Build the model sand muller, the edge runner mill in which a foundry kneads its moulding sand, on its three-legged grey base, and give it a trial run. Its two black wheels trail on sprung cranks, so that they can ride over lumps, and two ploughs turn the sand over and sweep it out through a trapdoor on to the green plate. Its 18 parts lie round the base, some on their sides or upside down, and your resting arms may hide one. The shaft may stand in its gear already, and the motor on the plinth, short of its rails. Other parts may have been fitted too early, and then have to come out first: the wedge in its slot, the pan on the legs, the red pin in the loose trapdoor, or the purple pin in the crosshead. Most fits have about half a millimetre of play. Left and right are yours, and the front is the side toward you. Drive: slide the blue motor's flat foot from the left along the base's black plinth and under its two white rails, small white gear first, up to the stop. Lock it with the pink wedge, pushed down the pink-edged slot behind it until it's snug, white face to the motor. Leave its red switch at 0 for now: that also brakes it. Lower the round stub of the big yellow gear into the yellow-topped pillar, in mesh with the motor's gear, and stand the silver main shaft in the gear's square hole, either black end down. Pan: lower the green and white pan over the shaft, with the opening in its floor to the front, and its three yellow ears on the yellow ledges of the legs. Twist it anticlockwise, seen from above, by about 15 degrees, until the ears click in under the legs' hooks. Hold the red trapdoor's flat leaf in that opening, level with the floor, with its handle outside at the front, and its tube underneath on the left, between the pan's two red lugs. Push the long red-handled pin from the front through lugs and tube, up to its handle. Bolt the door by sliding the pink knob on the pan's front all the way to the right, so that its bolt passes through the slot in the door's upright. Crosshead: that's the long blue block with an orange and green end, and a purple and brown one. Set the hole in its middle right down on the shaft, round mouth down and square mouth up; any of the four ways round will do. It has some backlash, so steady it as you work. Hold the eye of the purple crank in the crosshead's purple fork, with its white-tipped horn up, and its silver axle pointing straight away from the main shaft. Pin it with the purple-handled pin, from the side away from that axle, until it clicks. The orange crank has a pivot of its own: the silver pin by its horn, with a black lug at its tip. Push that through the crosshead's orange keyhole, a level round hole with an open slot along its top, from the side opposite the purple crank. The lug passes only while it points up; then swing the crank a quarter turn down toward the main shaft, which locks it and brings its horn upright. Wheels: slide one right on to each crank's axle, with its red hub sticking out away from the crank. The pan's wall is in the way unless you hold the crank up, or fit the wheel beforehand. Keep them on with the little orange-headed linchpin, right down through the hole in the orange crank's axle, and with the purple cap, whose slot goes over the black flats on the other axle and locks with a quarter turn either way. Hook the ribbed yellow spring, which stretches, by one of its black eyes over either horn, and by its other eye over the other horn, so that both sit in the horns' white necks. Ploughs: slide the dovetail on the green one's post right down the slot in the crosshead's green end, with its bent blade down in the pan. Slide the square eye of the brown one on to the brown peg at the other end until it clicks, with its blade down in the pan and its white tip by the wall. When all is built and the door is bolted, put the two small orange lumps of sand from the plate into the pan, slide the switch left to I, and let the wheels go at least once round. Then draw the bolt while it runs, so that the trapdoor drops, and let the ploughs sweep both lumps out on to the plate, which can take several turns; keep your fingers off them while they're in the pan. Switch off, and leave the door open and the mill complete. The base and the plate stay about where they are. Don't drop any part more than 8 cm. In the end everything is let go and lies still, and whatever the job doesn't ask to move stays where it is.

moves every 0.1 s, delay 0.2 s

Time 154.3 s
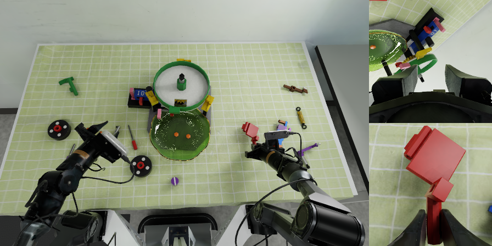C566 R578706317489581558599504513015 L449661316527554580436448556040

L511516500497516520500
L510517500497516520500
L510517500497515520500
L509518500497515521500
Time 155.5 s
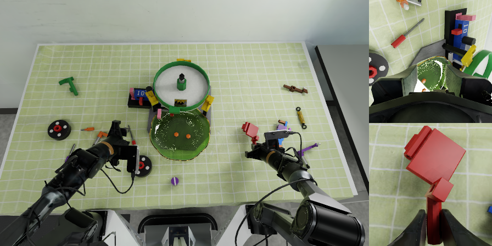C566 R578706317489581558599504514015 L457678316520578560512437577040

L503520500497516521500
L502520500497516521500
L501521500497516521500
L500521500497516520500
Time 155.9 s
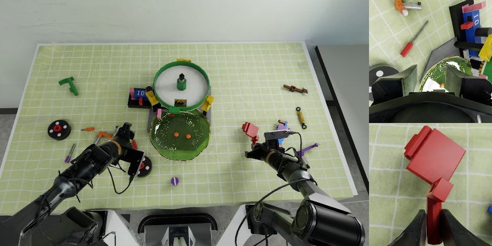C566 R578706317489581558599504514015 L459684315513583554538445575040

L500521500497516520500
L499522499497516521500
L499522499497516521500
L498523499497516521500
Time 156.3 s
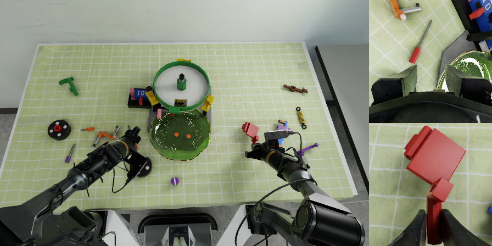C566 R578706317489581558599504514015 L459691315505587549561458568040

L497522499497515521500
L497515499498511515500
L497513500498510513500
L497513499498509513500
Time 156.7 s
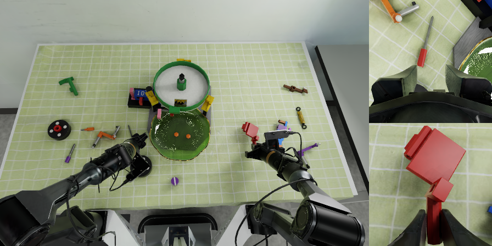C566 R578706317489581558599504514015 L460698315496589546578474557040

L497514499498510514500
L497510500498507511500
L496508500499506510500
L496508500499506510500
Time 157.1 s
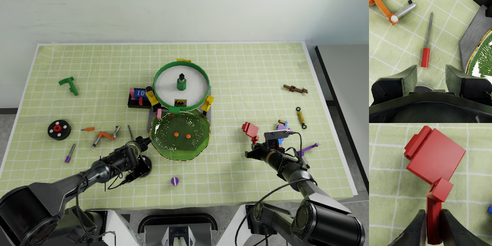C566 R578706317489581558599504514015 L460702314490589545586485549040

L497509500499507510500
L496510500498507511500
L496509499498507510500
L496506500499505508500
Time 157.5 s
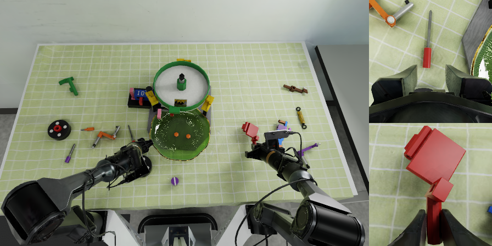C566 R578706317489581558599504514014 L460704314486589544590492543040

L497503500500503505500
L497501500500501504500
L496501500500501503500
L496502500499500503500
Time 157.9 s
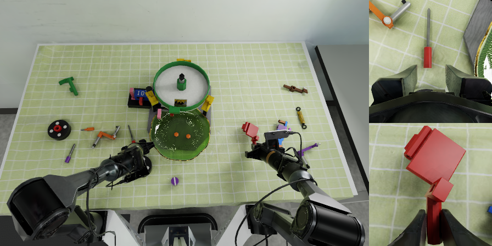C566 R578706317489581558599504514014 L460706314484588544592497539040

L496502500499500503500
L496501500500500503500
L498500500
hold
hold
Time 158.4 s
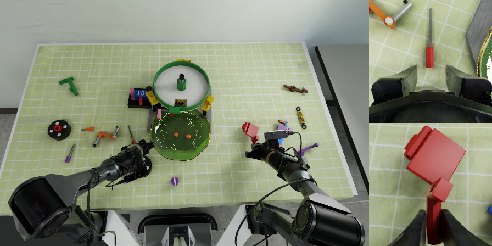C566 R578706317489581558599504514014 L459706314483588544592499539040

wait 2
L500503502
L499505503
L498507504
L499508505
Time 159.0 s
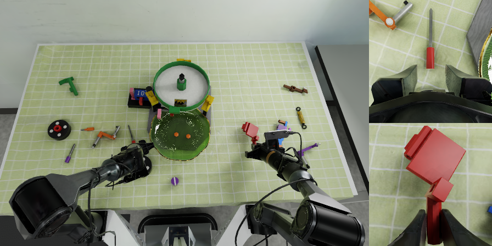C566 R578706317489581558599504514014 L458707314481588544592500538040

L499508504
L500506502
L500504500
L499503499
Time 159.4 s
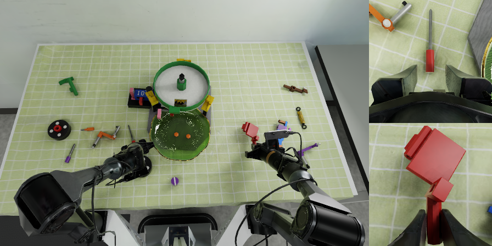C566 R578706317489581558599504514014 L458708316481588545592500538040

L499503499
L499503499
L499503499
L499502499
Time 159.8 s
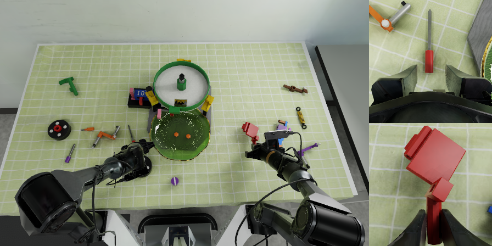C566 R578706317489581558599504514014 L458709316481588545592500538040

L499502499
hold
hold
hold
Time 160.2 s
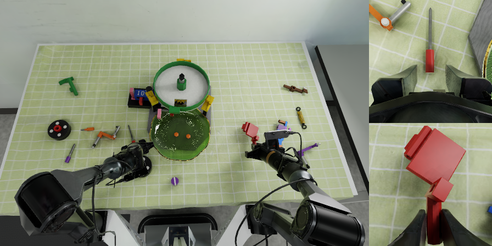C566 R578706317489581558599504514014 L458709316482588544592500538040

L500502501
L499505503
L499505503
L499506503
L499506503
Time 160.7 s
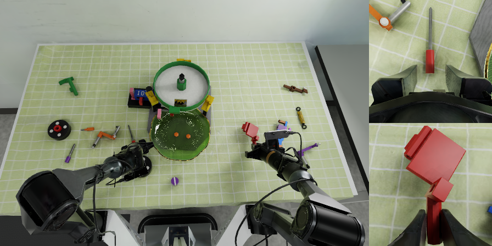C566 R578706317489581558599504514014 L458710316482588544592500538040

L499506503
L499506503
L499506504
L499505503
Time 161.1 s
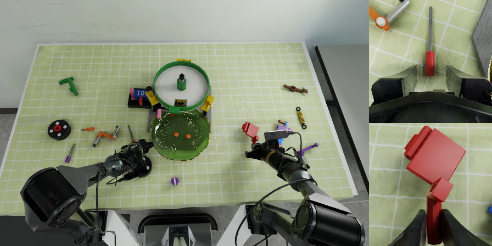C566 R578706317489581558599504514014 L457712317482588544592500538040

L500503502
hold
hold
hold
